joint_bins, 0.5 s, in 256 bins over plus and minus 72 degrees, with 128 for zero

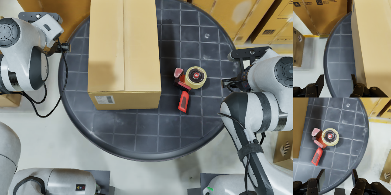R joints 1 -54 4 -158 3 123 -4, 358 -276 343, 34 0 -94, 12 -99 4, 56. L joints 0 -35 7 -147 3 137 4, 467 358 356, 42 0 -91, 0 -100 -1, 55. Camera -15 32 1179, 35 0 -94, 3 -100 1

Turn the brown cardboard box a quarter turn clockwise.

136 159 142 146 131 127 133 63 126 177 127 173 123 123 129 68
